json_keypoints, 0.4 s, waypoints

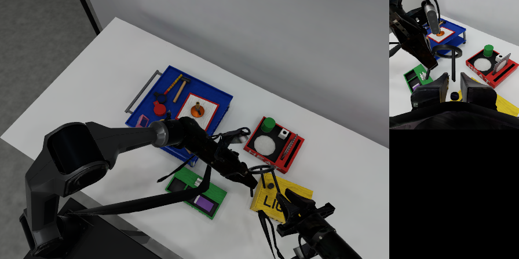R 358 -144 210, 46 73 -51, 78 -61 -17, 19. L 353 -58 191, 1 -91 -42, 16 42 -89, 6. Camera 167 1 835, 34 20 -92, 52 -86 0
{"right": {"points": [302.8, -230.8, 271.7, 342.8, -131.8, 213.6, 373.1, -155.5, 207.1]}, "left": {"points": [352.7, 50.6, 241.9, 355.5, -52.6, 179.4, 351.3, -63.6, 202.8]}}

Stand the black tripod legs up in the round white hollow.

{"right": {"points": [314.7, -214.2, 260.4, 355.8, -115.6, 202.2, 386.5, -139.8, 196.3]}, "left": {"points": [352.9, 50.5, 242.2, 355.2, -54.0, 182.5, 352.0, -62.4, 200.3]}}
